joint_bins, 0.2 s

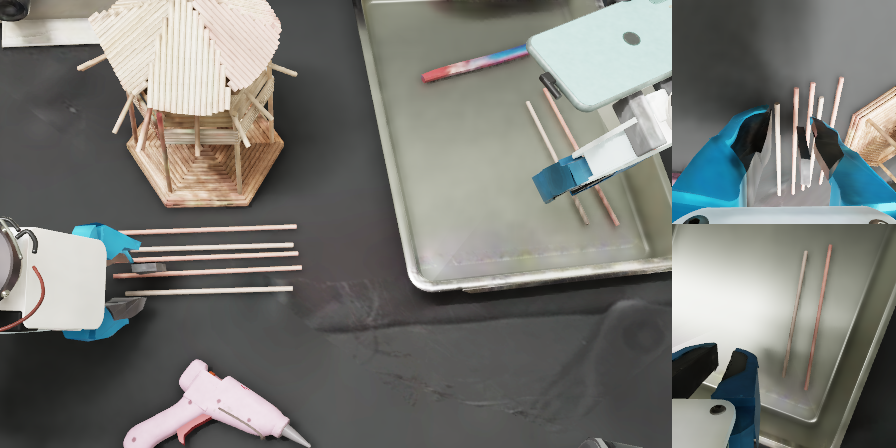R joints -16 79 -57 13 61 95, 283 -314 81, 27 7 -96, 29 -96 1, 15. L joints -14 72 -40 -9 42 38, 257 99 28, 28 -29 -91, 94 -11 32, 10. Camera 5 32 697, 39 -18 -90, -19 -98 11

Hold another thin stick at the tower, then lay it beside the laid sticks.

100 142 126 143 133 112 34 129 128 128 127 129 131 39
